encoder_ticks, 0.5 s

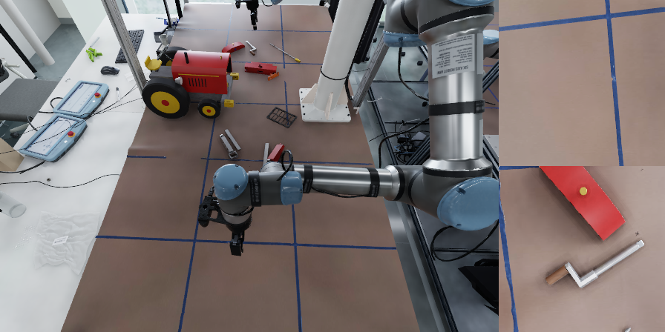R joints 59 -94 115 -95 132 36, 394 -547 162, -16 -2 -99, -4 -100 3, 88. L joints -90 -81 -100 -85 -133 9, 410 853 232, -6 7 -100, -12 -99 -6, 88. Camera 375 1114 1009, 2 -56 -83, -100 -3 0
2724,982,3357,970,3549,2452,88,1022,1123,907,1083,539,2151,88

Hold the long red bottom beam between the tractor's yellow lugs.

2573,1163,3309,944,3557,2707,88,1022,1123,907,1083,539,2151,88
